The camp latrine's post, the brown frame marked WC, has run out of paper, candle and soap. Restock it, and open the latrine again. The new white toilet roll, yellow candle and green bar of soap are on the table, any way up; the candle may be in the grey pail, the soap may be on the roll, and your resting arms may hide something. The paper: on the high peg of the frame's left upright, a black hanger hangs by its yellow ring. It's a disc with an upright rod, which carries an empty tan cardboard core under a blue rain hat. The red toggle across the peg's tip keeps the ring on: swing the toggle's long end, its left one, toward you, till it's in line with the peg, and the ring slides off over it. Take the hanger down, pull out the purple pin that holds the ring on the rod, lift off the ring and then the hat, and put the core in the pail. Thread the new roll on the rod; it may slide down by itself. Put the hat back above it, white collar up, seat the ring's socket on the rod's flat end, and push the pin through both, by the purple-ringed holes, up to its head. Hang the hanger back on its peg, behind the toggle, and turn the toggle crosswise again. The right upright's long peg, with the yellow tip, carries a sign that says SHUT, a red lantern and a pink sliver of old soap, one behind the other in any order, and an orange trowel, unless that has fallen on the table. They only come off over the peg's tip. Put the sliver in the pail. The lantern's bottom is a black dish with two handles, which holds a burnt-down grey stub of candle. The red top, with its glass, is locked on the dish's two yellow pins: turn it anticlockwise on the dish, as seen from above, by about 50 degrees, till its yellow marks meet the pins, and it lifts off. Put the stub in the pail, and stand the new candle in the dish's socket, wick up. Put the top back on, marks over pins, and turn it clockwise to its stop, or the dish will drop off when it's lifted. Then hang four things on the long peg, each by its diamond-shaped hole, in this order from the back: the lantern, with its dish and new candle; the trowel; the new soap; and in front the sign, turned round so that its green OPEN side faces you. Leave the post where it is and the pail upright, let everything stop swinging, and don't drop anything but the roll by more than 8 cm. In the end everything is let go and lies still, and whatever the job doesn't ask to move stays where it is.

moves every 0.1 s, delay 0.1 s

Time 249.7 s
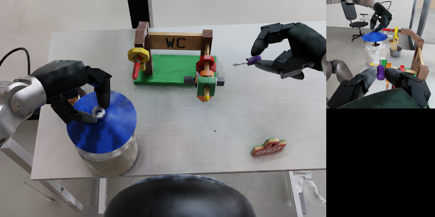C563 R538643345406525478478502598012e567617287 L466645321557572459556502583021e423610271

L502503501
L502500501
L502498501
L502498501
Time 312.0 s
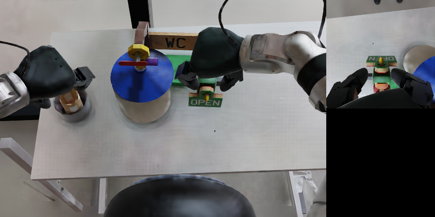C563 R517649338500600500400500509038e557605295 L448652334501600502587498549053e424612274

R530489494499510503500
R522494496500507502500
R521505496499507501500
R527514497499508501500
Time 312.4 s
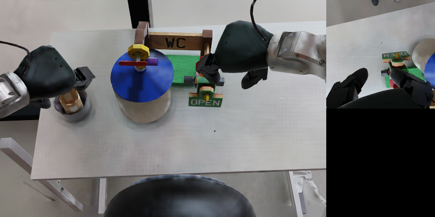C563 R526645337498600500402498520039e564602290 L448652334501600502587498549053e424612274

R525513498499507500500
R526514497499507500500
R530516497500509500500
R535519496500511500500
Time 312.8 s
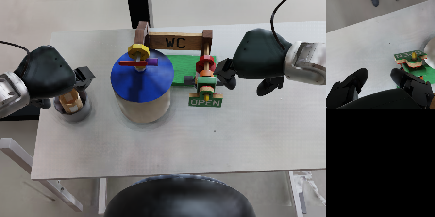C563 R535650336498600499404498529039e568603287 L448652334501600502587498549053e424612274

R534519496500511499500
R532517496500510499500
R529515496501509499500
R525513497501508499500e508509490
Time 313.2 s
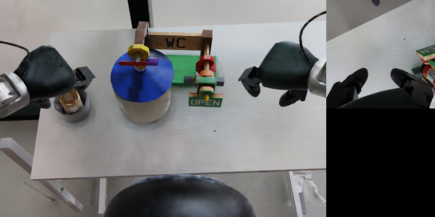C563 R547656335498600499408499540039e572605283 L448652334501600502587498549053e424612274

R518509498500506500500
R514506499501505500500
R513503500501504500500
R512506498500504500500
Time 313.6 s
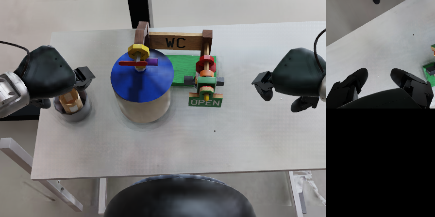C563 R553659334499600500411499546039e574608280 L448652334501600502587498549053e424612274

R511505498500503500500
R510506497500503500500
R511506497500504499500
R511506497500504499500
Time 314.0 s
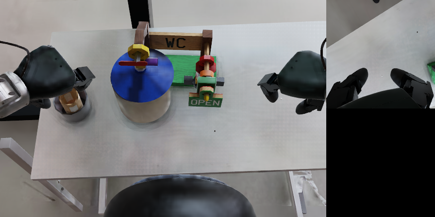C563 R555661333499600500413499549039e574608280 L448652334501600502587498549053e424612274

R510505498500503499500
R507504498
R506503498
R504504497
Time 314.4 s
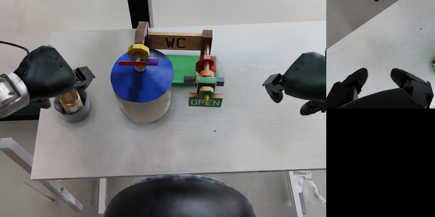C563 R557661334500600501414499551039e575608279 L448652334501600502587498549053e424612274

R503503497
R503503497
R503503497
R502502498
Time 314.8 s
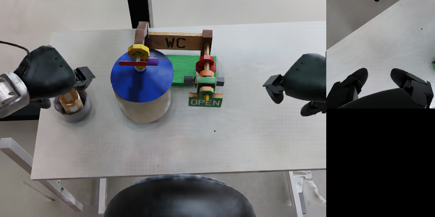C563 R558662333500600501414499552039e575608279 L448652334501600502587498549053e424612274

R502501499
hold
hold
hold
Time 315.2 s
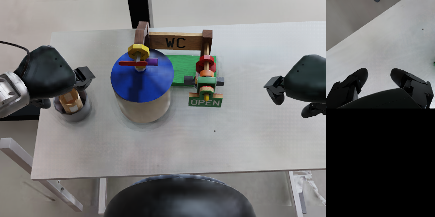C563 R558662333500600501414500552039e575609279 L448652334501600502587498549053e424612274

hold
hold
hold
hold
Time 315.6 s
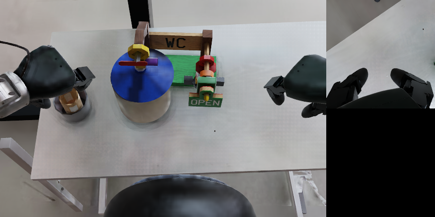C563 R558662333500600500414500552039e575609279 L448652334501600502587498549053e424612274

hold
hold
hold
hold
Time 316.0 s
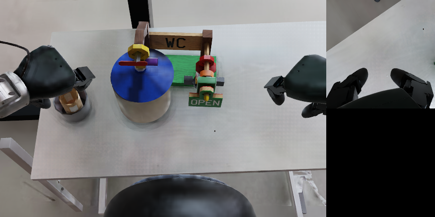C563 R558662333500600500415500552039e575609279 L448652334501600502587498549053e424612274

done
